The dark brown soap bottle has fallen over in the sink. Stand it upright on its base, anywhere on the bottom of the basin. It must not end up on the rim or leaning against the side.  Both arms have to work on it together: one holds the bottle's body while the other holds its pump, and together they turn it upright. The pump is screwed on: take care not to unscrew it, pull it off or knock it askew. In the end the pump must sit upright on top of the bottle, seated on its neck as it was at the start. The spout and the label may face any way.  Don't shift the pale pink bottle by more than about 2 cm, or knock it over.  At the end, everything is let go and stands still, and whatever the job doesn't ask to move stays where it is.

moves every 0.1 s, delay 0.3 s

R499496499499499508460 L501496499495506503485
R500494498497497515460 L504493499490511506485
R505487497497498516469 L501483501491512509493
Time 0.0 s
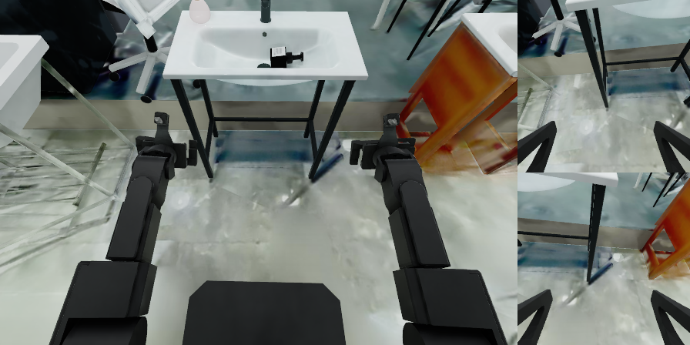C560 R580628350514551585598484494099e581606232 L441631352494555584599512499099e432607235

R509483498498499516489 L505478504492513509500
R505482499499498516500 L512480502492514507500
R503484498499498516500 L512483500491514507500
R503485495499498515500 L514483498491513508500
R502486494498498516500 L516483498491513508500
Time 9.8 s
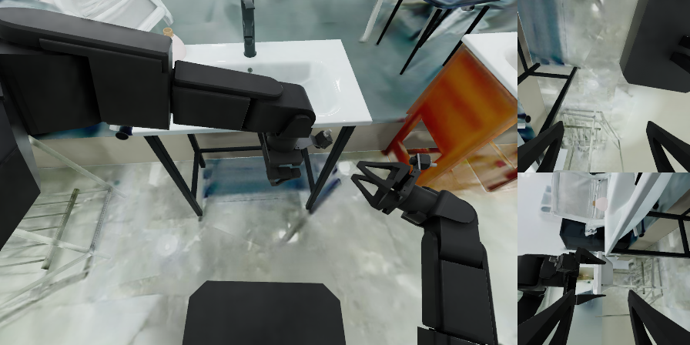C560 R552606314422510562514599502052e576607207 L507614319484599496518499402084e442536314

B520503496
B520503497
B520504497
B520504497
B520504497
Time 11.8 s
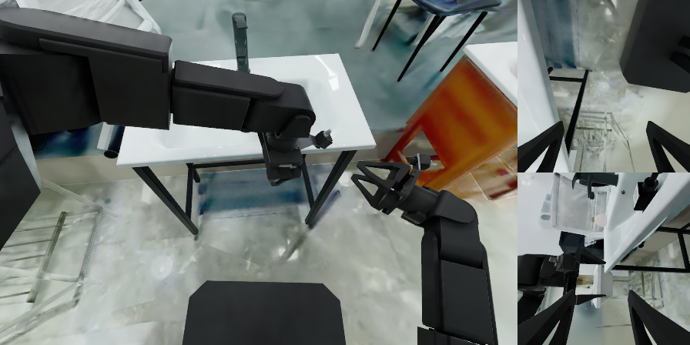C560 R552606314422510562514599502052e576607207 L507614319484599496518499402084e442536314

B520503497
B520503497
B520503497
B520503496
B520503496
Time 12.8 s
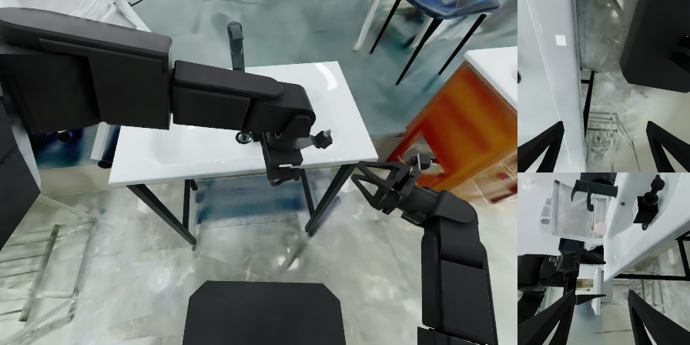C560 R552606314422510562514599502052e576607207 L507614319484599496518499402084e442536314

B520503496
B520503497
B520503497
B520502497
B520502497
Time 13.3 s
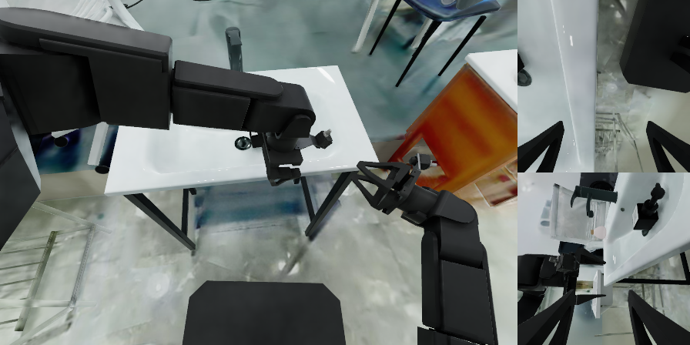C560 R552606314422510562514599502052e576607207 L507614319484599496518499402084e442536314

B520502496
B520502496
B520502497
B520502497
B521502497
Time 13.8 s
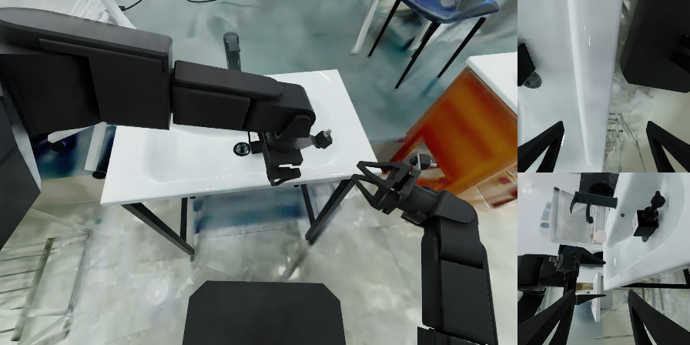C560 R552606314422510562514599502052e576607207 L507614319484599496518499402084e442536314

B521502497
B521502496
B521502496
B520501497
B520501497
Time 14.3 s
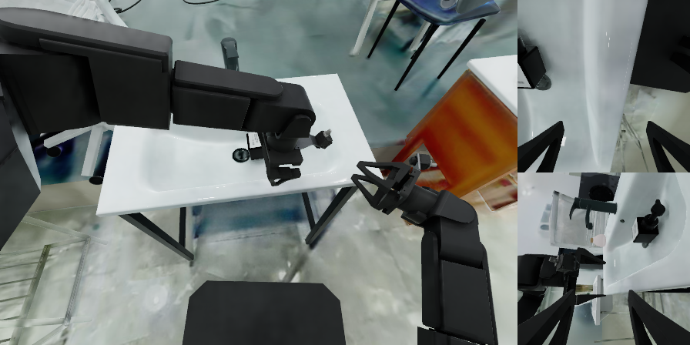C560 R552606314422510562514599502052e576607207 L507614319484599496518499402084e442536314

B520501497
B520501497
B520501496
B520501496
B520501497
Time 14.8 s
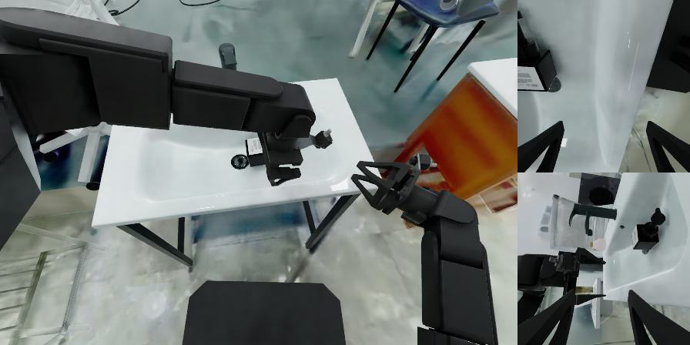C560 R552606314422510562514599502052e576607207 L507614319484599496518499402084e442536314

B521501497
B521501497
B521502497
B521502496
B520502497
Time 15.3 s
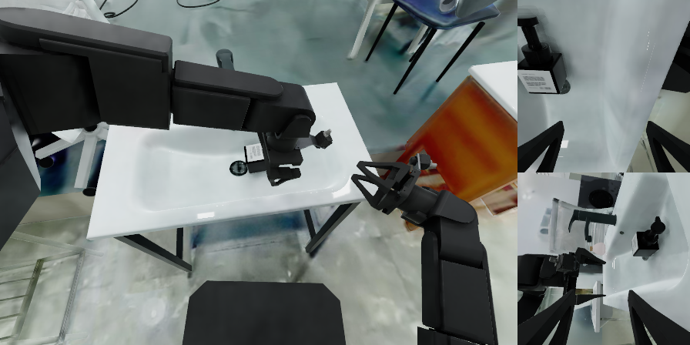C560 R552606314422510562514599502052e576607207 L507614319484599496518499402084e442536314

B520501497
B520501497
B520501497
B520501496
B516501497
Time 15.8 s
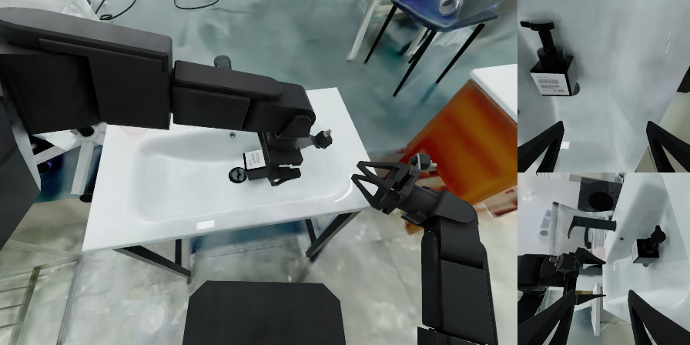C560 R552606314422510562514599502052e576607207 L507614319484599496518499402084e442536314

B511500498
B506500499
hold
hold
hold
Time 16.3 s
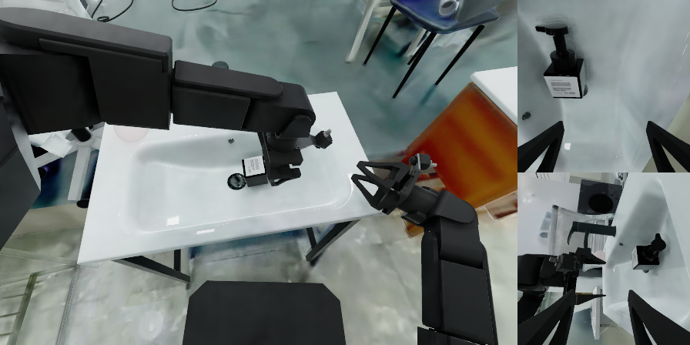C560 R552606314422510562514599502052e576607207 L507614319484599496518499402084e442536314

hold
R497502500 L498506513500501501500
R493504500 L496513526
R493505500 L496514529501498503500
R489506499500499502500 L495517527501498504500e523487505
R488507499 L497518523500501503500e527486505
R489509499 L493514528502501506500
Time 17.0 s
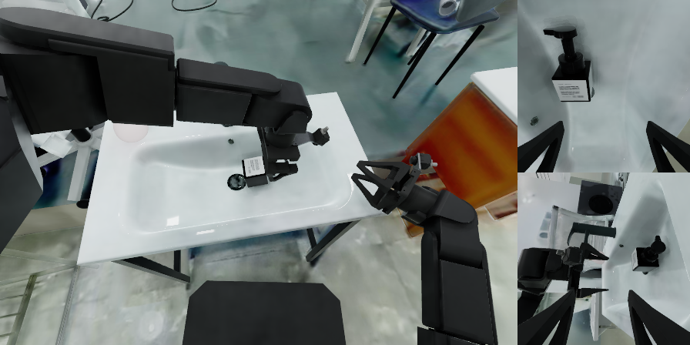C560 R551606314422509562515599503052e576607207 L506616325483598496516499401084e444536315

R492507499 L495508520502498502500
R493507499 L495511511501499502500
R492508499 L497513504e511501500
R490507499 L497515504500500502500e513503500
R491507498 L497511503500501503500
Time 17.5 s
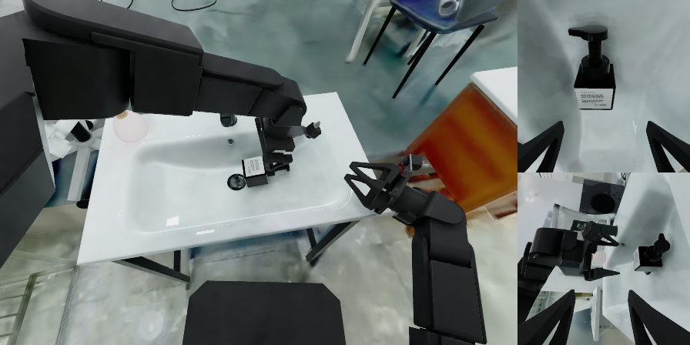C560 R548607315422508562514599505052e573607207 L505623334479598496516500401084e452534316

R493506498 L499509503
R494506498 L499510501
R494507498 L499511500499501502500
R493507498 L499510501
R493507498 L500509502
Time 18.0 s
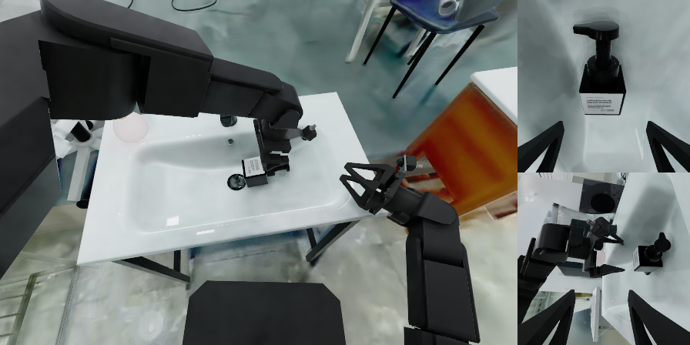C560 R546608315422508562514599505052e572607207 L503628337477597497516500401084e455534316

R494505498 L499506500
R496505498 L500504499
R497504498 L501503498
R497504498 L501503498
R497504498 L501503498
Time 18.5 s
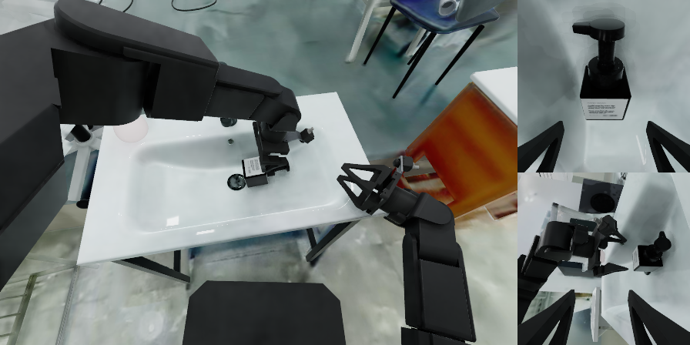C560 R545609315422508562513599505052e571607207 L502631338476597496516500401084e457536315

R497504498 L501503498
R498503498 L501502498
hold
hold
hold
hold
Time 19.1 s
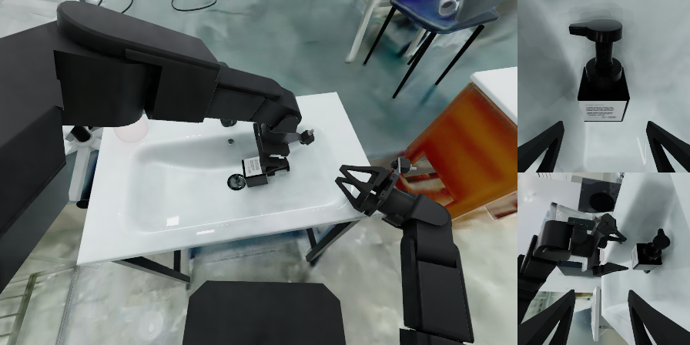C560 R544610314422508562513599503052e571607207 L503631337475597496515500401084e457537315

L497514501500501501500
L493529501500502502500
L493525499
L493519499e498519495
L494515503e496518495
L496515500499497498500
L494511499
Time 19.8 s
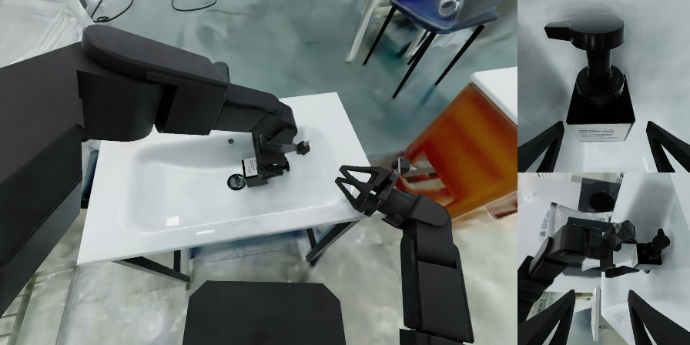C560 R544610314422508562513599503052e571607207 L501640337473596497511501401084e460543314

L495503503500498500490
L497499503500499500490
L498499502500499500481
L499499500500499500481
L499499500500499500481
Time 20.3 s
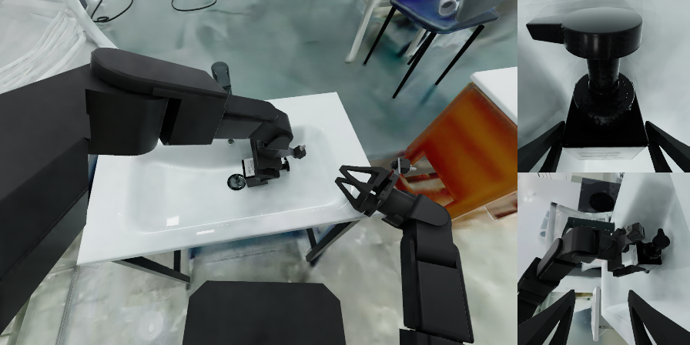C560 R544610314422508562513599503052e571607207 L499645337473596497512500401076e459547312

L500499500499499500481
L499499500499500500490
L499499501500500500490
L500487499500499500490
L501474498
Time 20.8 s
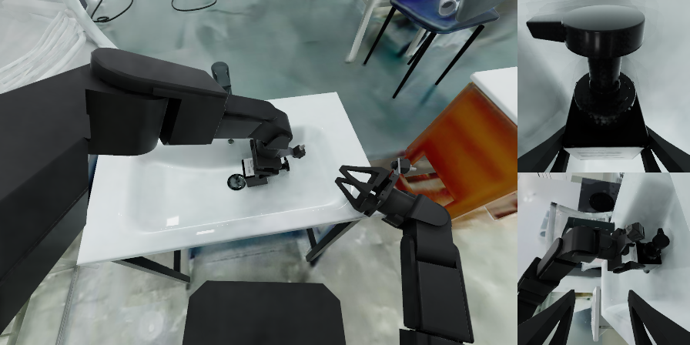C560 R544610314422508562513599503052e571607207 L499645337473596497512500401063e459547313

R496500503 L507462493499500497490
R492501506 L508455496501499497490
R491499507 L506462496
R487499512 L509465488500500498490
R485498517 L510466484
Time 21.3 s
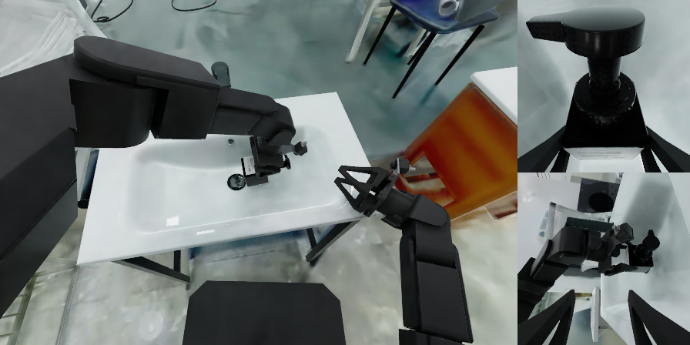C560 R543611315422509562514599503052e570608207 L499638335472596496516500401063e456543314

R483497517 L511466485500501497490e495471505
R490497511 L508476492e501472505
R496497508e506500507 L502480494
R498496507e508499506 L503485491500501500490
R498496506 L506485486
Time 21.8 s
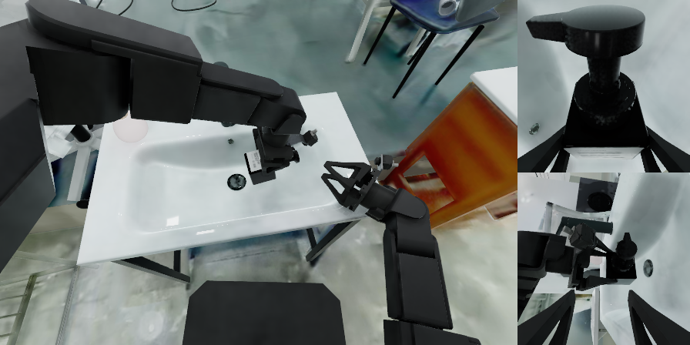C560 R537613319422509562513599502052e567609211 L503624330475597494520499402063e451535315

R501495507 L504484492e503481502
R500495507 L503484495501500499490e504479502
R500495507 L501485499
R500495506 L503489494
R500496506 L504490491
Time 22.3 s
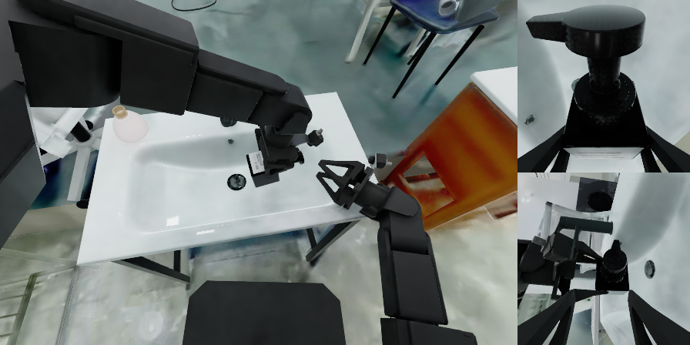C560 R535613320422509562513599502052e568609212 L504619326475597493521499402063e451529316

R500496506e508499506 L504488493
R500496506e509499506 L503488496e504485501
R502495505 L503490499e504487501
R505495505 L501492501
R504494505 L502495499
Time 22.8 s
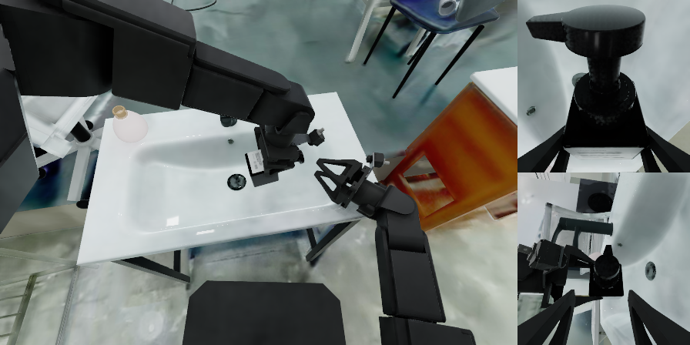C560 R533614321422509562513599502052e568609213 L504617324475597494522499402063e452526317

R504495505 L502495498
R503496504 L503495498
R501498501 L502496499
L502497500
hold
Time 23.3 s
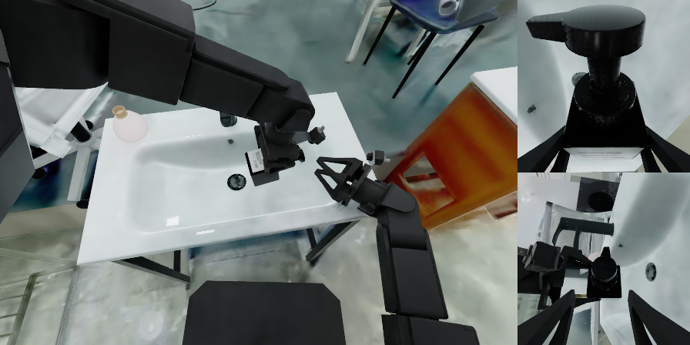C560 R534613322422509562513599503052e570609214 L504615324475597494521500402063e452524317

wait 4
R493500507
R487501512
R484502513500500499500
R485502509
R486502505
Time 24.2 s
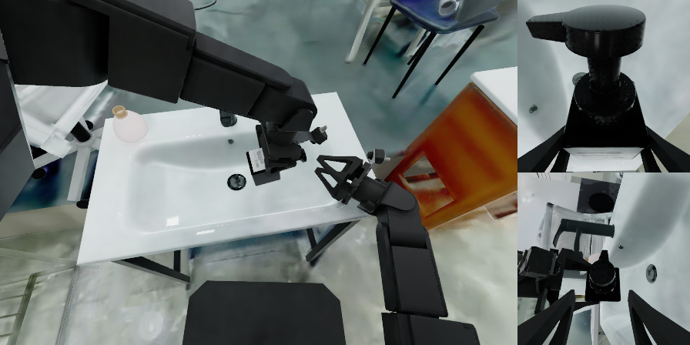C560 R534613323422509562513599503052e570609215 L505615324475597495520500402063e452523317

R488502506e500500507
R489501506e502500508
R490501504
R495501504
R494501504
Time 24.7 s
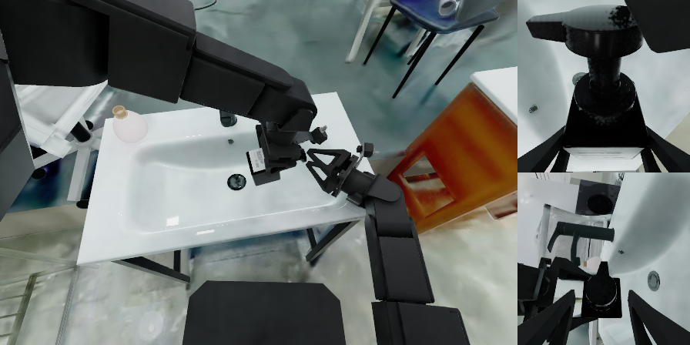C560 R528613328423509563514599503052e568609219 L505615324475597495520500402063e453523317

R492501505
R493501503499499500495
R495500501499499500495
R496500500500500500492
R496499500500500500492
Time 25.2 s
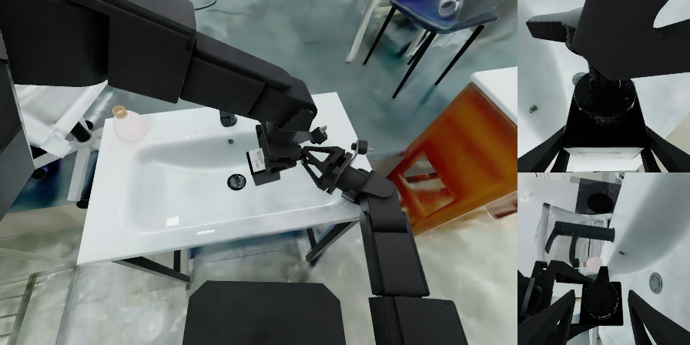C560 R526614330422509562514599503051e568609221 L505615324475597495520500402063e453523317

R496500500500499500492
R496499500501499500492
R497500500500500500492
R497501500499500500492
R497500500500500500495
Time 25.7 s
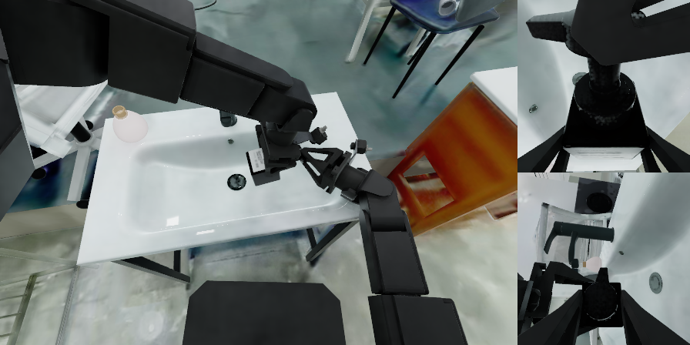C560 R526614330422509562514599503037e568609222 L504615324475597495520500402063e453523317

R498500500500500500495
R498500500500500500506
hold
hold
hold
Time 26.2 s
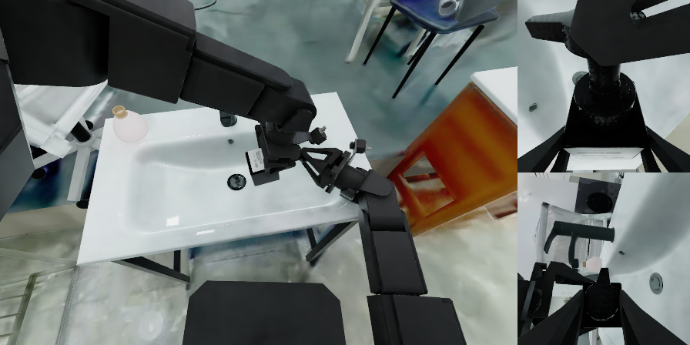C560 R526614330422509562514599503035e568610222 L504615324474596495521500402063e452523317

hold
R493496497501500493500 L495500499501500492490
R487491495503500486500 L490502497503500485490
R479489491503499484500 L485502491502501482490
R480490490503499484500 L487503489501501482490
R481492489503499484500 L488505488502501482490e449519486
R483493488503500483500e506499499 L489506489502502482490e450522483
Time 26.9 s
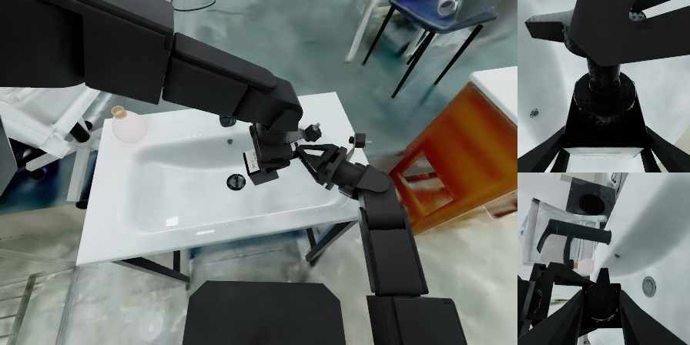C560 R523611331425519564529596505035e568610223 L502616324488599498521501402063e444523316

R482496487503500484500e506499501 L491508487500501481490
R482495487504498483500 L490507488502501481490
R484496489503499483500 L492508489502501481490
R482497490503499484500 L491508489501501482490
R481500491503499484500 L492509491502501483490
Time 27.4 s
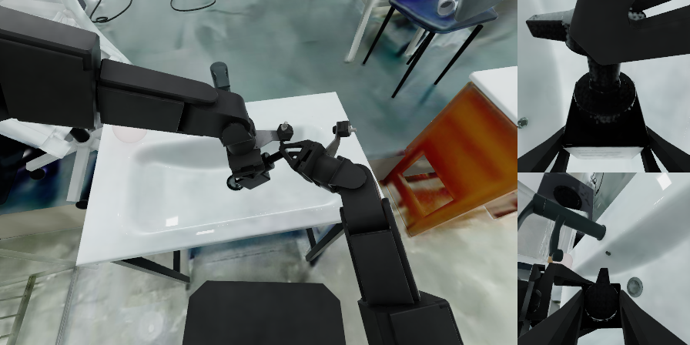C560 R514608328436538567558581509035e567610225 L495619323520598504519500402063e421530309

R480501492503499483500 L492509493502500482490
R480504492502499483500 L492512493502500482490
R481507493501499484500e497499517 L491514495502500483490
R481510494501499484500e498498518 L492515495502500483490
R481511495502498482500 L492516496502500483490e486523481
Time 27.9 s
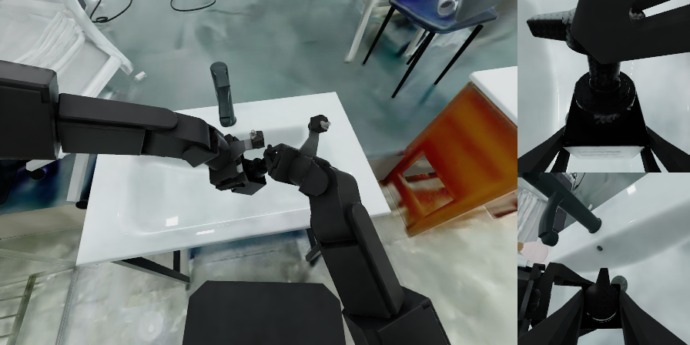C560 R506607325452552570581557512035e564610229 L492624320551586508517500401063e407537301

R481515494502499482500 L492518495501500483490e490525482
R480518494501499483500 L491521496501499483490
R481521494500500483500 L492522496502499484490
R483520496501500482500e490497518 L494522497502499484490
R484523496501500482500e491496519 L496524497502500484490
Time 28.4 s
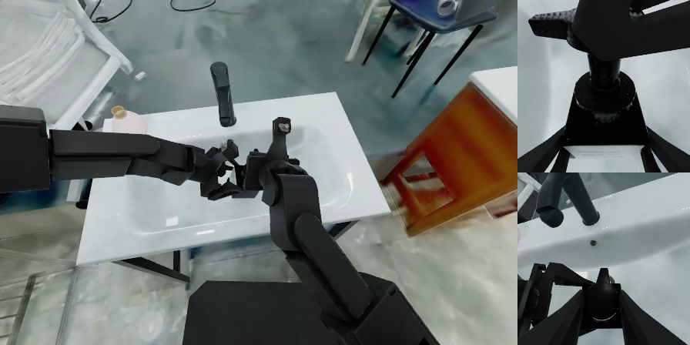C560 R498609322471560574595529514035e559609236 L490630320577563511515500401063e401546293

R487523498502499482500 L498523499502500485490
R493520497499500488500 L499518498500500491490
R497520498498500494500 L498517498499499497490
R500517500500500496500e505498508 L500514499
R501517499499500497500e506498509 L500514498500500499490
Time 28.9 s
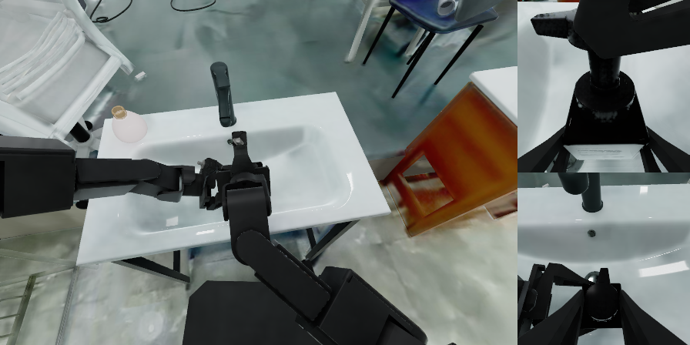C560 R490616321490563577599500513035e553608242 L488638319592538513514500401063e403557290

R500515499499498497500 L500512498
R503513498 L502510497
R503513498 L501510496
R503514497 L501511496
R503513497e508498507 L501510495
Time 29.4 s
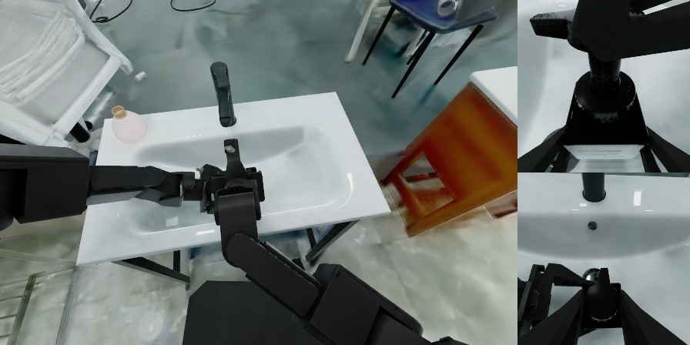C560 R488621321493562578599496512035e552608245 L487643319593535514515500401062e406561290

R504511497e508498509 L502509494
R503509498 L502507496
R503508499 L502506497
R503508498 L501505496
R503507498 L501504496e500505496
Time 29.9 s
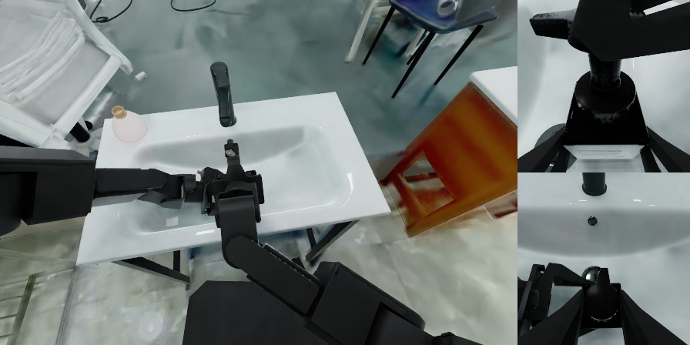C560 R488623321493563578599496512035e553607247 L487646319593535514515500401062e408563290

R503506498 L501504496
R503506498 L501503497
R502506498 L500503496
R503504498 L501502497
R503504499 L501501497
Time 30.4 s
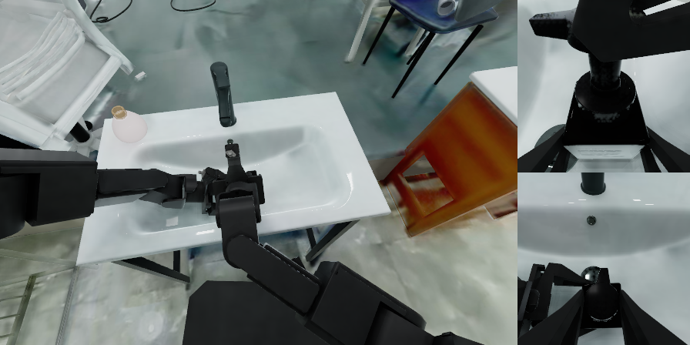C560 R488624321493563578599495512035e554607247 L487646319593535514515500401062e408564290

R503503499 L501501498
R503503499
R503503499499501499518 L501500499500500499515
R503502500499501499518 L501500499500500499515
R502500501500500500512 L499501500500500500511
R500497501 L495503499
R500497501 L494503500
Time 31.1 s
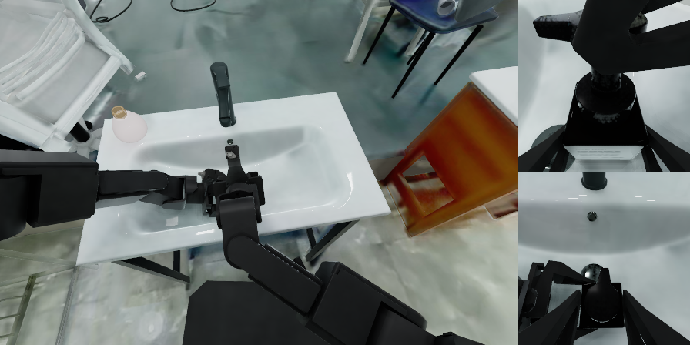C560 R489625320493564577599495513046e554607247 L488646319593534514515500401070e408564289

R499497501 L494502499
R500498500 L496502499
R502487489 L487489497
R505477478 L477476496
R511468471 L469457497501500500509
R517467469 L470445500502500500509
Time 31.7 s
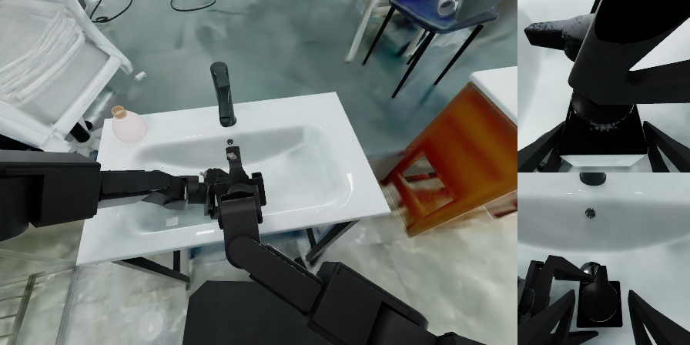C560 R490626320494565576599493513053e555607246 L489646318593533513514499401075e407563289

R518472481 L485450500501500498511
R512480490 L496463500500500497507
R509487494 L501475499
R508491495 L501477500e490492492
R508493495 L497480503e490493492
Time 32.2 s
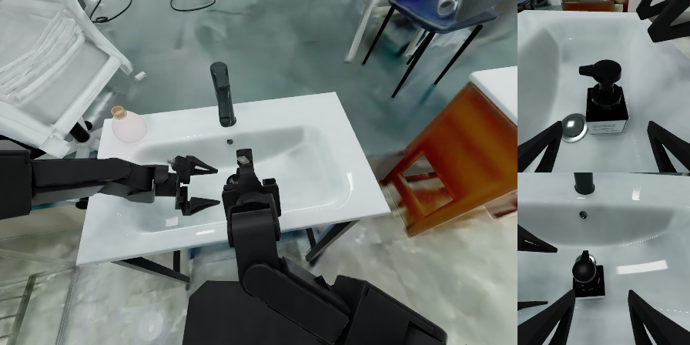C560 R496614310494565576599494513053e561608242 L475631317592536514515500401086e393551284

R506494496 L495484504
R506495497 L498490498
R506496497e500502487 L499488498
R506496497e499502485 L498488500
R507496496 L497486502
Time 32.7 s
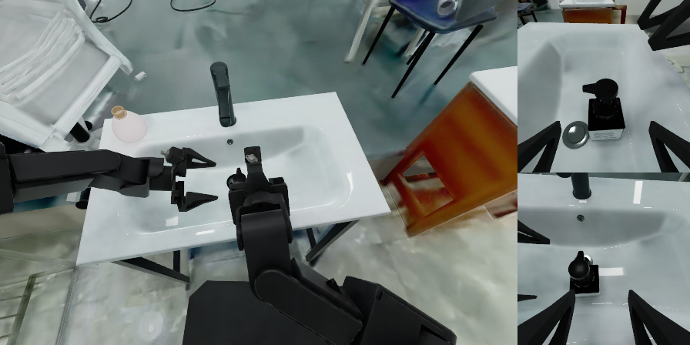C560 R499609308493564576599495514053e564608241 L475623317593535513514500401089e389547282

R503494499 L498488504
R502495501 L500490503
R502498500 L500492504
R502498500 L500493503
R501498500 L500493504
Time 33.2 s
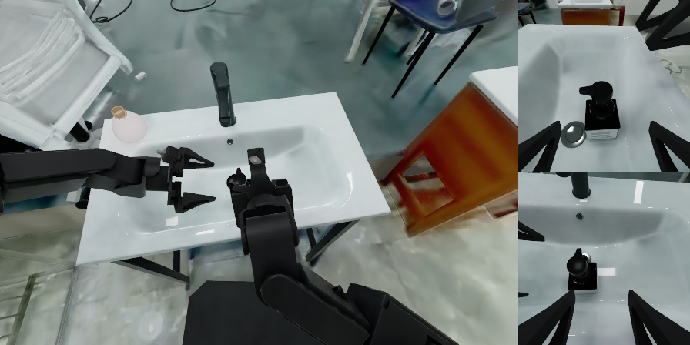C560 R500608307493564576599494515053e564609238 L474621315593535512513499401089e388546281

R501498500 L500493504
L500494503
L499497501
hold
hold
hold
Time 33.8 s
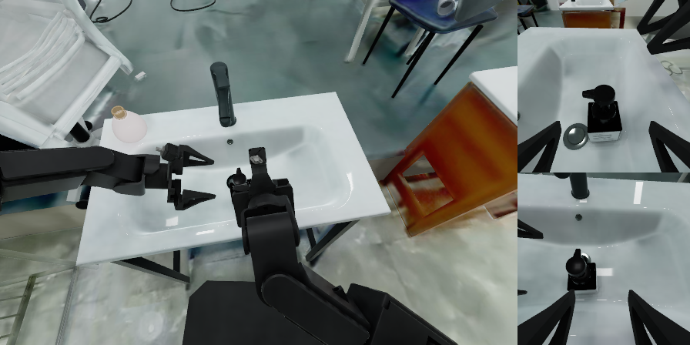C560 R501608307493564576599494514053e564609238 L474620316593534513514500401089e388545281

hold
hold
hold
hold
hold
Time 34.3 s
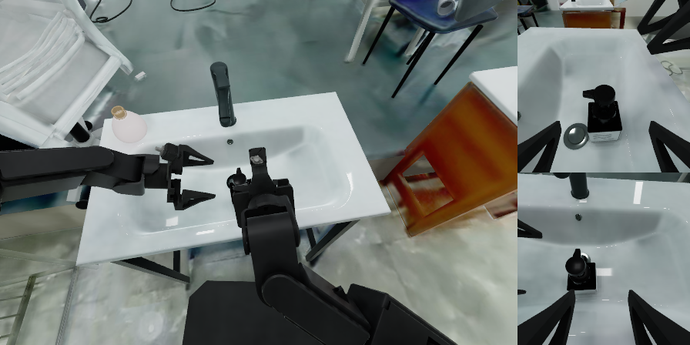C560 R501608307493564576599494514053e564609238 L474619316593534513514500401089e387545280

hold
hold
hold
hold
hold
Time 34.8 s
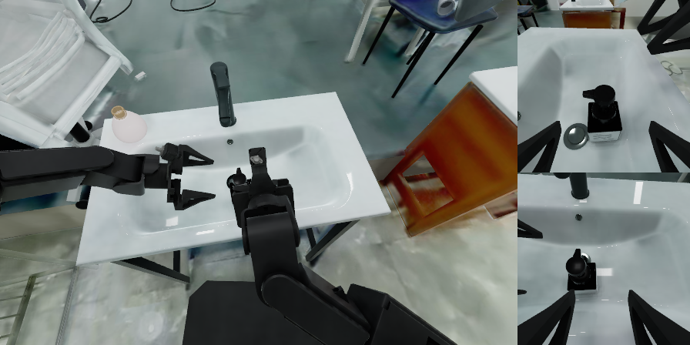C560 R501608307493564576599494514053e564609238 L474619316593534513514500401089e387545280

done
